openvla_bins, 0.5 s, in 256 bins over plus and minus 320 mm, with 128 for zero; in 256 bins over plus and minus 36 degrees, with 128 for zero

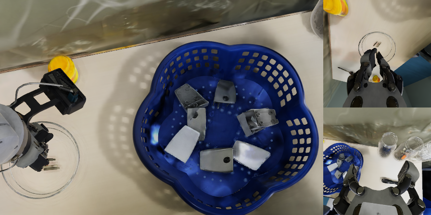R 347 -105 755, -30 -56 77, 92 -37 9, 121. L -201 70 825, 10 18 98, 67 72 -21, 1. Camera 918, 0 -29 -96

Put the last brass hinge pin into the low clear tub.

128 128 128 128 128 128 255 126 136 154 128 128 128 0
